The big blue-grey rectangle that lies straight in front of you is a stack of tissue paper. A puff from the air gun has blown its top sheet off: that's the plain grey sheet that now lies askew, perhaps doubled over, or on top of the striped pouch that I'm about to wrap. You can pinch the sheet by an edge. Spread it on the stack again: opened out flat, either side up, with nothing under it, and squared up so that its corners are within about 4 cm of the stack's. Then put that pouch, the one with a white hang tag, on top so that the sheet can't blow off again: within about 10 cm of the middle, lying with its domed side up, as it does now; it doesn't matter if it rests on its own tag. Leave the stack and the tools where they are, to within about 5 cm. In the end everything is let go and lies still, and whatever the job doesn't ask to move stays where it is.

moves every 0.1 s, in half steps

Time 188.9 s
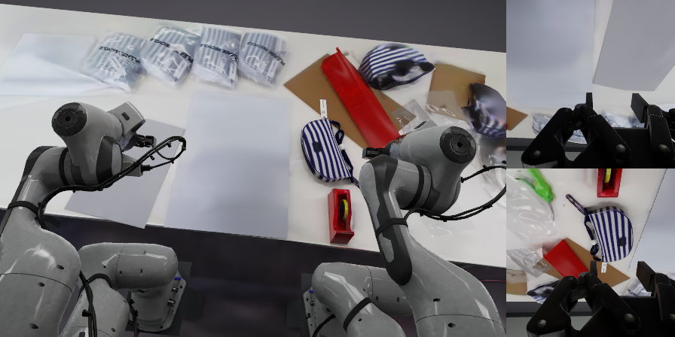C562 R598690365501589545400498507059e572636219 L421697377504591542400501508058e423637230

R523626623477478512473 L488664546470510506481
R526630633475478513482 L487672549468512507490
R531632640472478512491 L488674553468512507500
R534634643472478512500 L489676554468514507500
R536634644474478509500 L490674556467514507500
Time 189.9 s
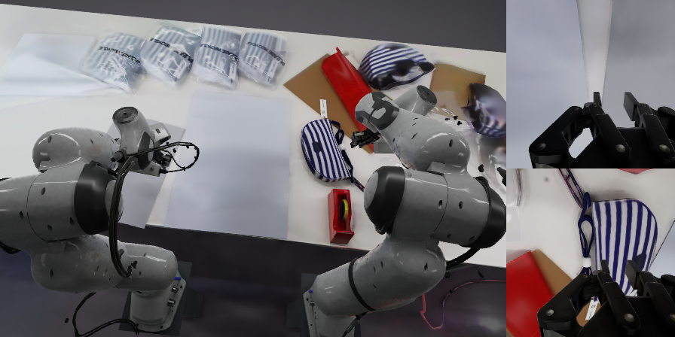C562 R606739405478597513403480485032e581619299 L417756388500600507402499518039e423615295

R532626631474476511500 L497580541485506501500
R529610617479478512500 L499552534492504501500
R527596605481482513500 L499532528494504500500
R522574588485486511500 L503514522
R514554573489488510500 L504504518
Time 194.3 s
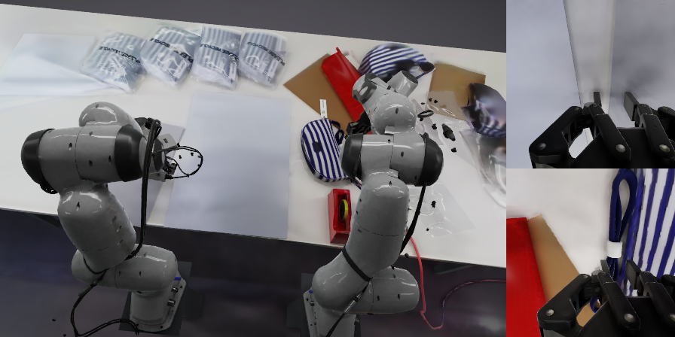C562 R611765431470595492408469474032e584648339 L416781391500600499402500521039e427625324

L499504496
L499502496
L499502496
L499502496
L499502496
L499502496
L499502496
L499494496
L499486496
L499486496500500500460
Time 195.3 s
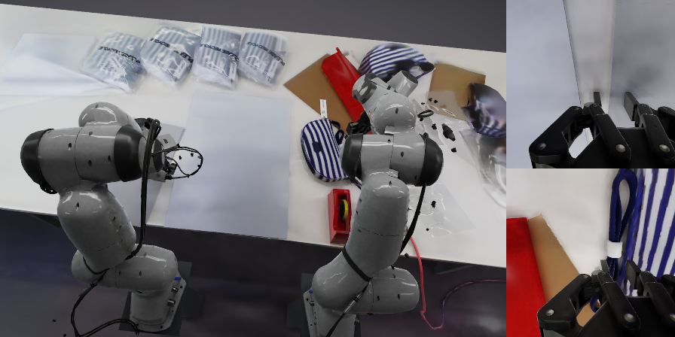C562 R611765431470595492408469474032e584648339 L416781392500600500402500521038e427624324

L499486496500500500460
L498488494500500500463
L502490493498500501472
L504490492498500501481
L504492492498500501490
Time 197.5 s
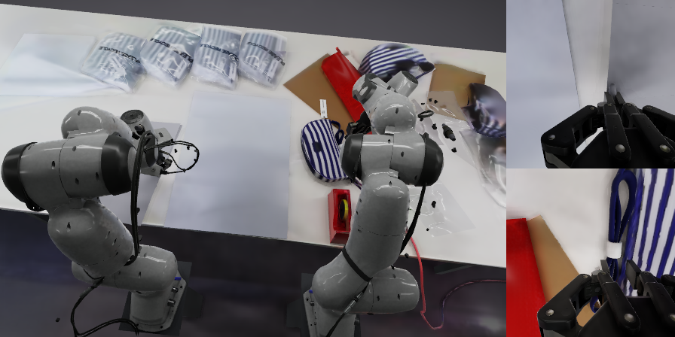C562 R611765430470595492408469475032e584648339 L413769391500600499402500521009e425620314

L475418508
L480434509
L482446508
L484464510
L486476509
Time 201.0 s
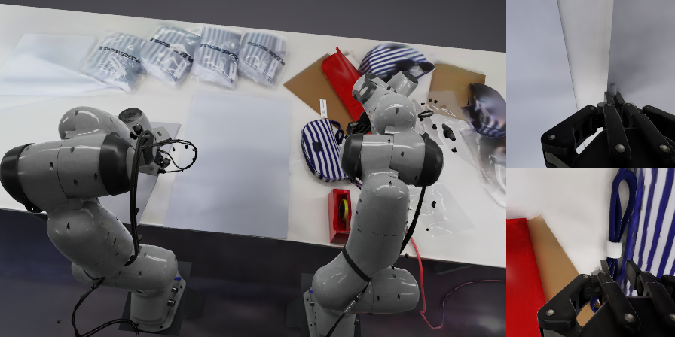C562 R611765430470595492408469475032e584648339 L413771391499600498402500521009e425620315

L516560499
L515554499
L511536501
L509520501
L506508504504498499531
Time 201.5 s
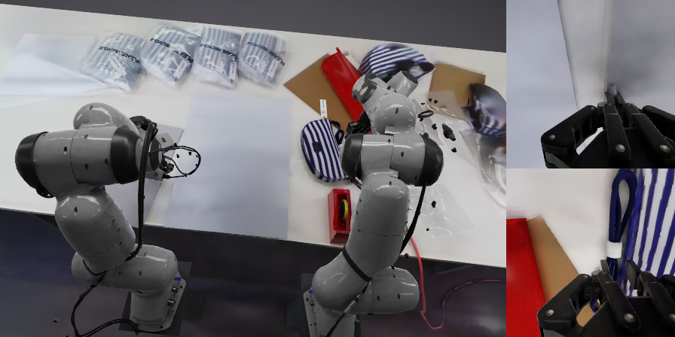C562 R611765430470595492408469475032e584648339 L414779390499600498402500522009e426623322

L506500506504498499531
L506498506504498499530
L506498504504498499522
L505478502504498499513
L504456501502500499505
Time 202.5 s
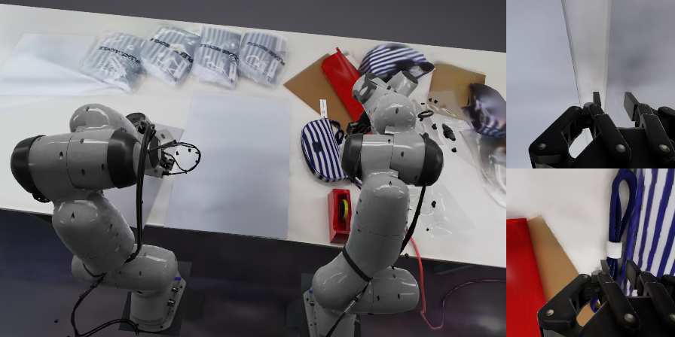C562 R611765430471595492408469474032e584648339 L415775393500600501402500521040e426622319

L498514482
L499520484
L499518485
L499518490
L500520494
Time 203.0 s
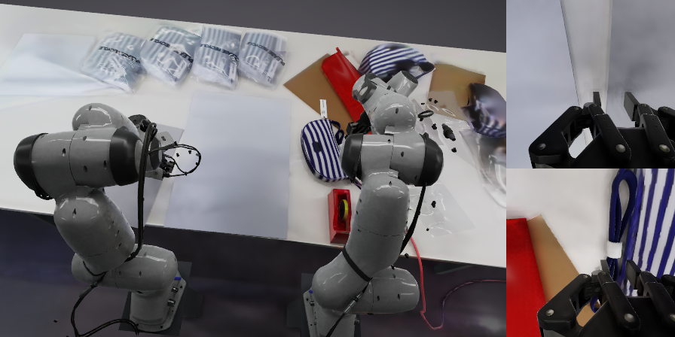C562 R611765430471595492408469474032e584648339 L415777392500600500402500521040e426623321

L501516496
L501512497
L501508497
hold
hold
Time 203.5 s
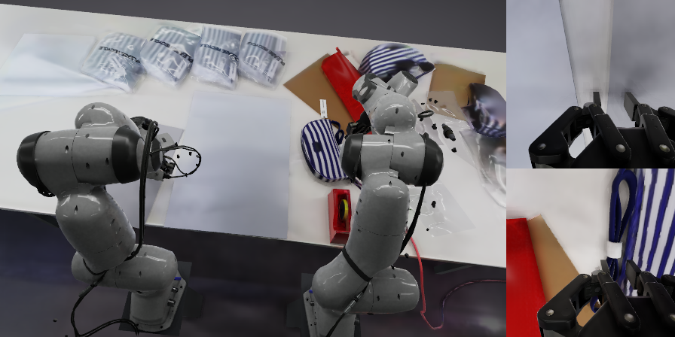C562 R611765430471595492408469474032e584648339 L415779391500600499402500521040e426624323

hold
hold
L501500497500498500460
L501500497500500500460
L501500497500500500462
L501500497500500500472
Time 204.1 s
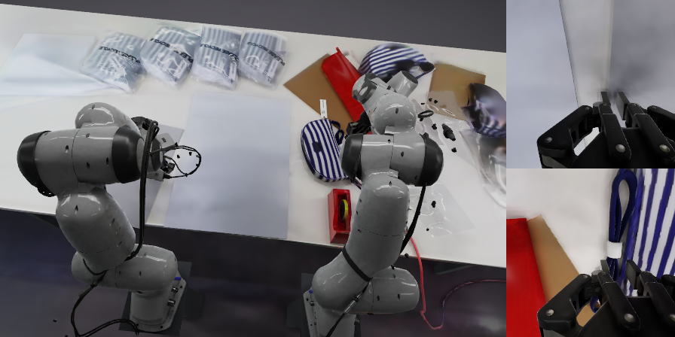C562 R611765430471595492408469474032e584648339 L415780391500600500402500521014e426624323

L501500497500500500481
L501500497500500500490
L499500498500500500491
L499500498500500500491
L499500498500500500491
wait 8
L498484501
L494470502
L492450503
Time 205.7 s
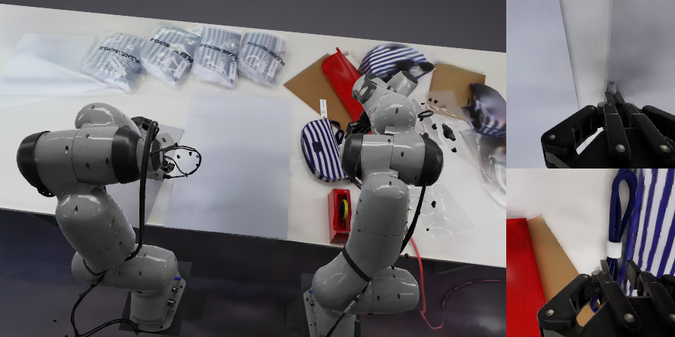C562 R611765430471595492408469474032e584648339 L415779392500600500402500521009e426623322

L490434501
L490432495
L489436493
L490450491
L492464488
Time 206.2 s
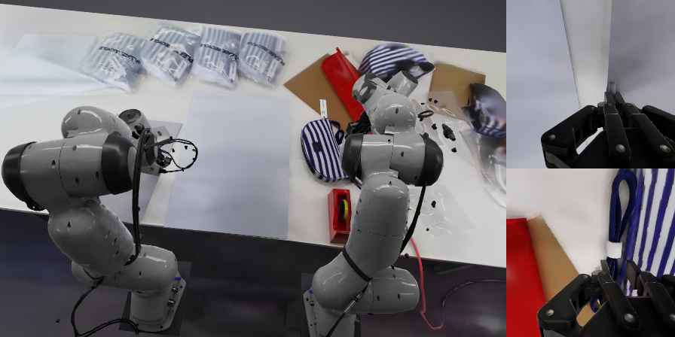C562 R611765430471595492408469474032e584648339 L414770393501600502402501522009e425620315

L493476486
L495484485495498504491
L495488485495498504491
L495490487495498504491
L494488487495498504491
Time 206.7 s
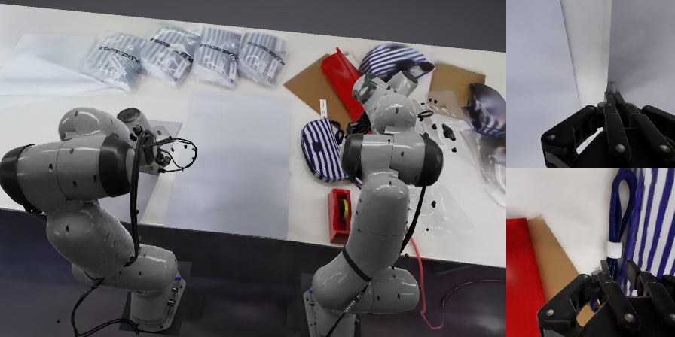C562 R611765430471595492408469474032e584648339 L414769393501600501402501522009e425620313

L494488489
L495488491
L498492494
L499496496
hold
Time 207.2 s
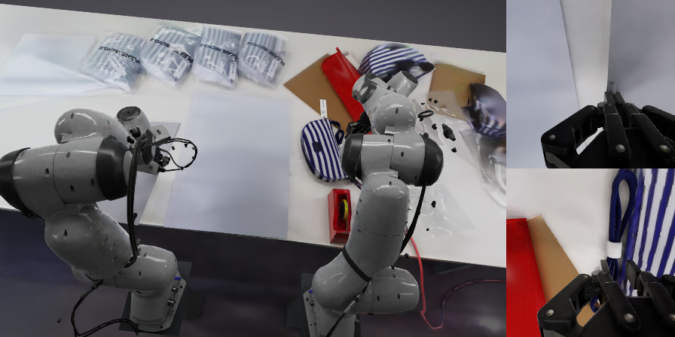C562 R611765430471595492408469474032e584648339 L413767392499600500402500521009e425619311

hold
hold
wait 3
L503514501
L504528501
L507548502
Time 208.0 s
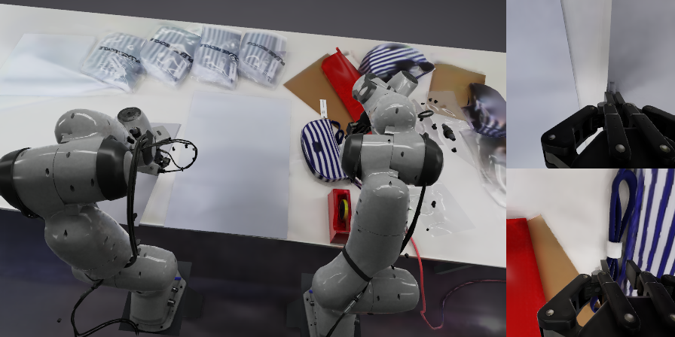C562 R611765430471595492408469474032e584648339 L413768391499600499402500521009e425619311

L510566503
L511570507
L513570508
L510552511
L507534514
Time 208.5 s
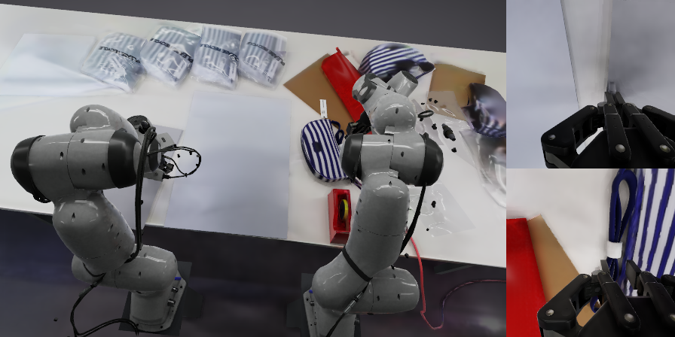C562 R611765430471595492408469474032e584648339 L414777389498600498402499521009e426622319

L503520516505500496523
L504512518505500496523
L502498518505500496523
L501488516503502497514
L501478515504502499506
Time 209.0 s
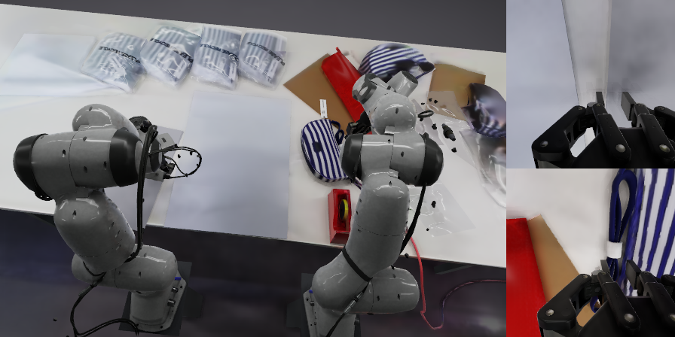C562 R611765430471595492408469474032e584648339 L415778390499600499402499520032e426623320

L501470510
L500480506
L501490502
L499502498
L499510496
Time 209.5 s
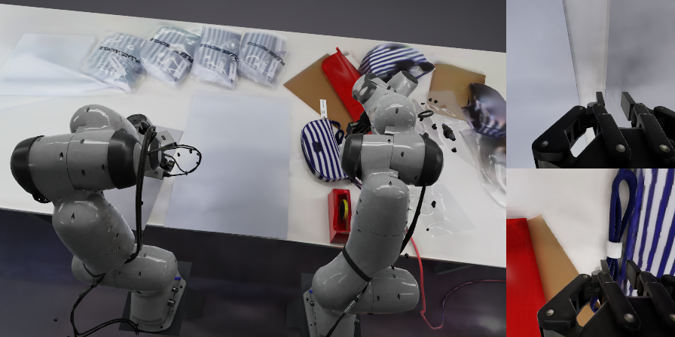C562 R611765430471595492408469474032e584648339 L415776392499600501402499520032e426622319

L499516496
L499520496
L499518496
L500514500
L501510502499502498468
L499508504501502497468
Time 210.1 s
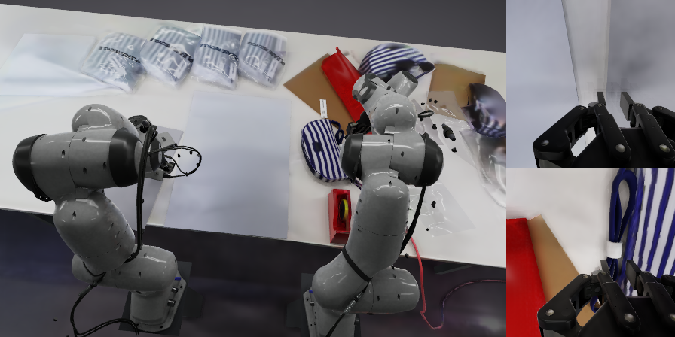C562 R611765430471595492408469474032e584648339 L415777391499600499402499521025e426622320

L499508504501500497471
L499508504501500497480
L499506504502500499489
L498506505
L498504505
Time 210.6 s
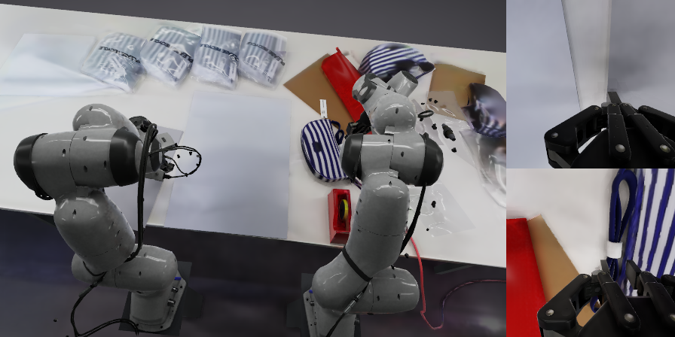C562 R611765430471595492408469474032e584648339 L415778391500600500402500521000e426623321

L499502504
hold
hold
hold
hold
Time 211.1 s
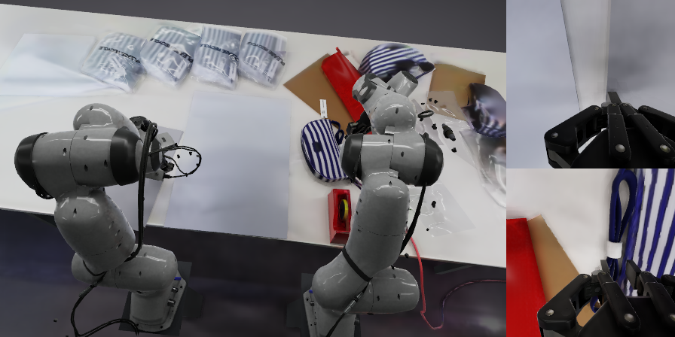C562 R611765430471595492408469474032e584648339 L415778391500600500402500521000e426623321

hold
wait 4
L499500498500500500530
L499498498500500500530
L499500496500500500527
L499500492500500500519
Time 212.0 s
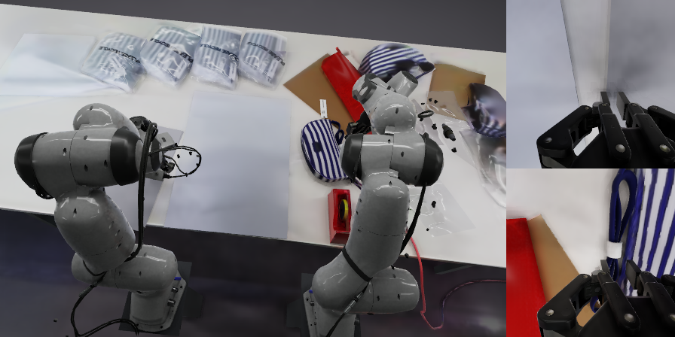C562 R611765430471595492408469474032e584648339 L415778391500600500402500521024e426623321

L499504490500500500510
L497506486
L497506486
L498504488
L497502491500500500470
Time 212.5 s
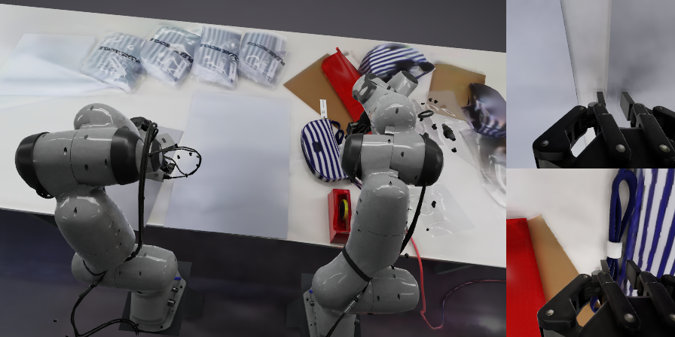C562 R611765430471595492408469474032e584648339 L415779391500600500402500521029e426623322

L497500492500500500470
L497500492500500500472
L498500494500500500482
L499498496500500500491
L499496498500500500492
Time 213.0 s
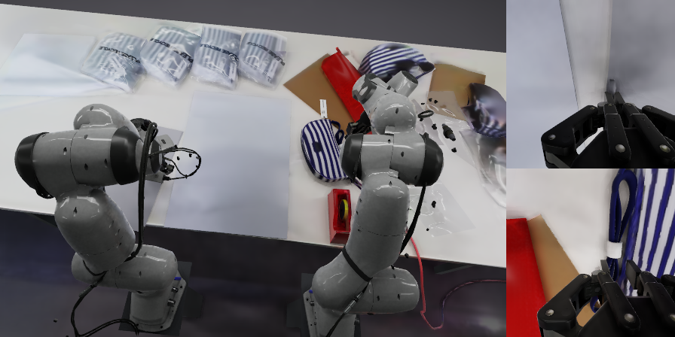C562 R611765430471595492408469474032e584648339 L414779390499600500402500521008e426623322

L500496500500500500492
L500496500500500500492
hold
hold
hold
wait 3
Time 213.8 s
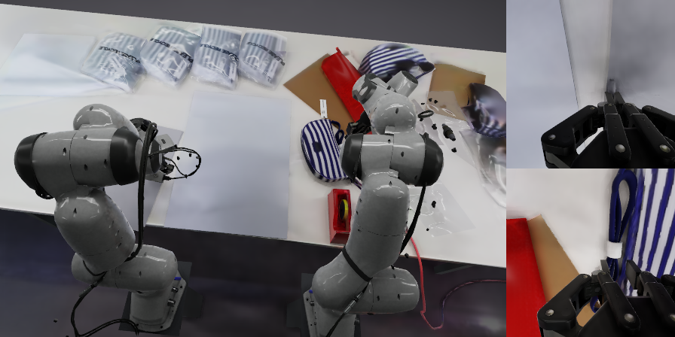C562 R611765430471595492408469474032e584648339 L414779390499600500402500521008e426623321

hold
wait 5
L500488500
L498478501
L494458500
L490442501
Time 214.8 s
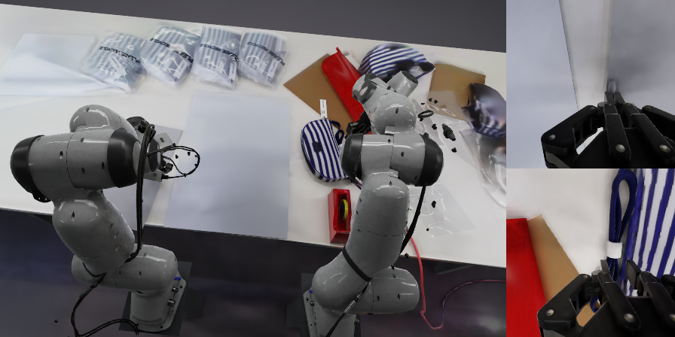C562 R611765430471595492408469474032e584648339 L414776390500600500402500520008e426622319

L490436501
L490436501
L494448500
L496458499
L497474499
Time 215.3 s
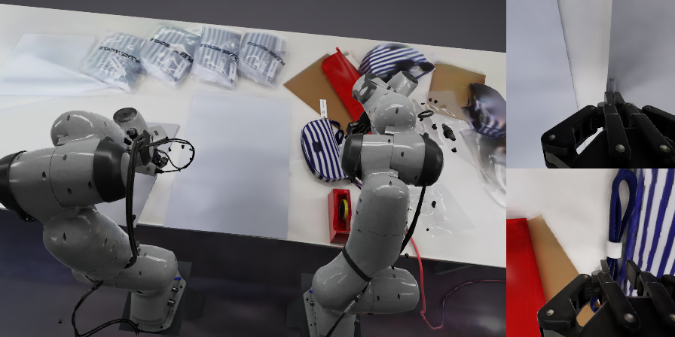C562 R611765430471595492408469474032e584648339 L412766391501600500402501522008e424618310

L499484498
L499492498
L499496498
hold
hold
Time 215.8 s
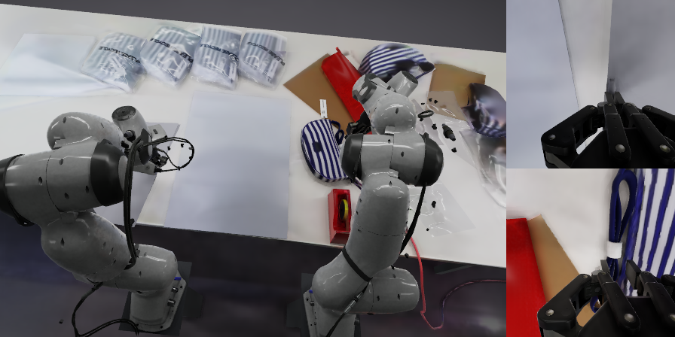C562 R611765430471595492408469474032e584648339 L412765390501600500402501522008e424618308

hold
hold
hold
hold
hold
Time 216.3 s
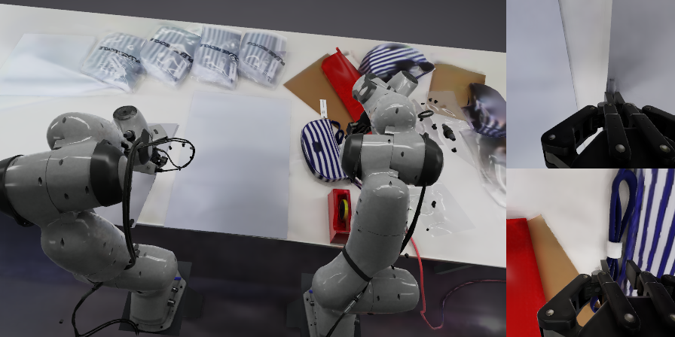C562 R611765430471595492408469474032e584648339 L412764390499600500402500521008e424618308

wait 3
L503516501
L506534500
L510558499
L515580499
L513572502
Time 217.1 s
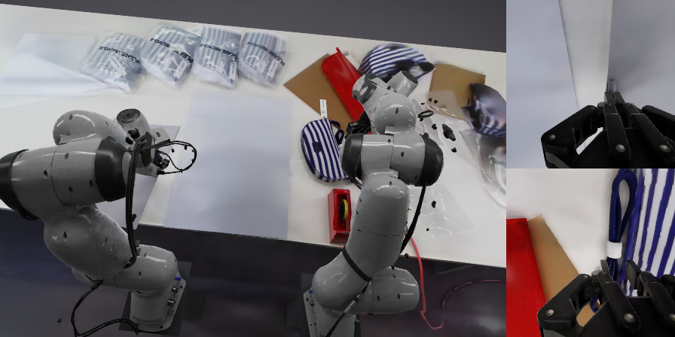C562 R611765430471595492408469474032e584648339 L413769389499600498402499521008e424619311

L514572504
L513566506
L511550509
L508536510
L504524511
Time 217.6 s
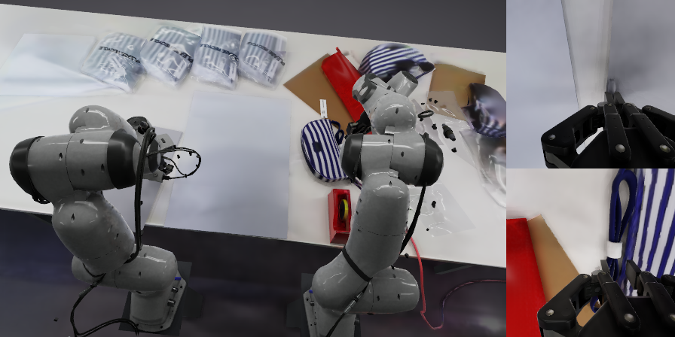C562 R611765430471595492408469474032e584648339 L414777388498600497402499520008e426622319

L502516512505502496520
L503514514505502496520
L500498506503502497519
L496480499502500499511
L495484498
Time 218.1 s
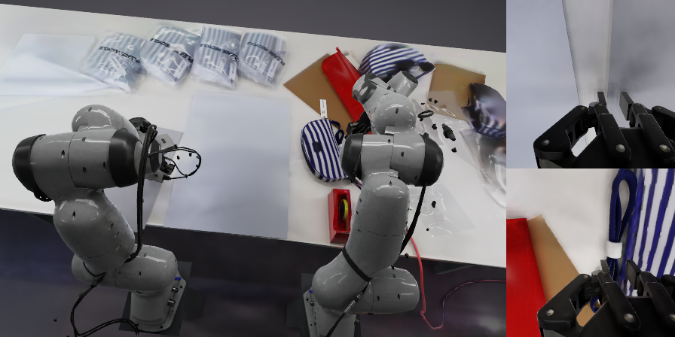C562 R611765430471595492408469474032e584648339 L415778389500600499402500521028e426622320

L494490496
L494498494
L496506493
L496510493
L496508493
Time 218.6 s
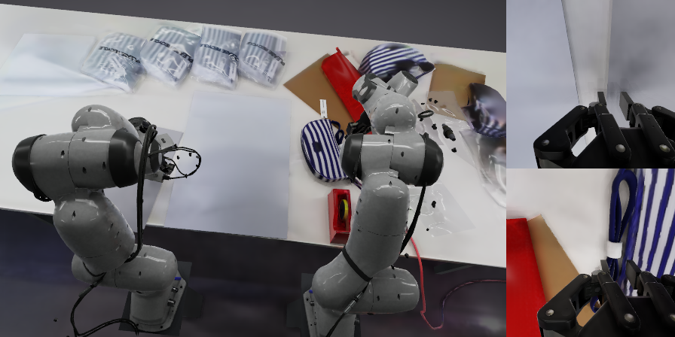C562 R611765430471595492408469474032e584648339 L415778389500600500402500521028e426622320

L496506495
L496504495
L497502497
L497500497
L499500496
